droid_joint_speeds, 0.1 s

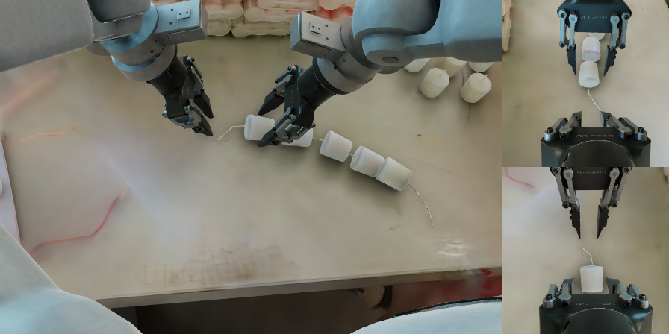R joints 24 75 -102 82 74 -26 -18, 468 24 27, 4 36 -93, 99 -11 0, 51. L joints -13 -48 87 -79 -44 11 43, 474 103 28, -5 -48 -87, -100 8 1, 29. Camera 16 213 861, 41 -18 -89, -8 -98 16

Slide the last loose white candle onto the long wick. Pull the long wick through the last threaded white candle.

[0.34, -0.26, 0.00, 0.33, 0.00, -0.08, -0.13, 0.49, -0.34, 0.36, 0.02, -0.16, 0.06, -0.05, 0.37, 0.71]
